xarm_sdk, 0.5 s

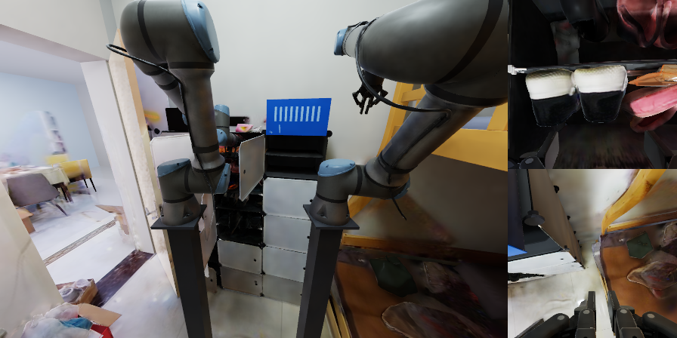R 224 -518 427, 31 -13 -94, -37 -93 0, 16. L 469 85 239, 93 -28 -24, 29 96 1, 87. Camera -562 6 387, 95 0 -30, 0 -100 0
right.set_servo_cartesian([223.9, -517.7, 427.3, 180.0, -19.8, -22.0])
right.set_gripper_position(156)
left.set_servo_cartesian([468.9, 84.8, 239.5, 178.5, 76.1, 161.7])
left.set_gripper_position(849)

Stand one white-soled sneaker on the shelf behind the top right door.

right.set_servo_cartesian([223.9, -517.7, 427.2, 179.9, -19.8, -22.1])
right.set_gripper_position(154)
left.set_servo_cartesian([492.1, 81.1, 223.4, 178.9, 82.4, 164.7])
